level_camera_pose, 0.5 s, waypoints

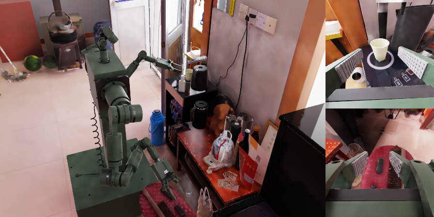R 84 1297 1044, 52 64 -57, -74 0 -67, 54. L 149 1065 2123, 94 35 2, 2 0 -100, 84. Camera 1385, 0 56 83, 100 0 0
R521824511552564443426500433054 L537766781594535502502500400084

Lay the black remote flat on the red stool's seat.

done
